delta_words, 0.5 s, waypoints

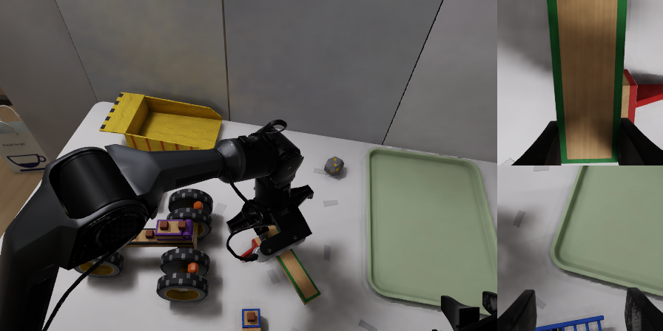R 279 478 157, -5 71 70, 100 -1 9, 50. L 41 628 343, 1 100 0, -89 1 -46, 31. Camera 693, 0 78 62, 100 0 0

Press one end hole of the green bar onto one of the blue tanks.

R left 3 up 1 away 1 tipaway 1 tipleft 1 open 1 L down 7 tipaway 0 close 31
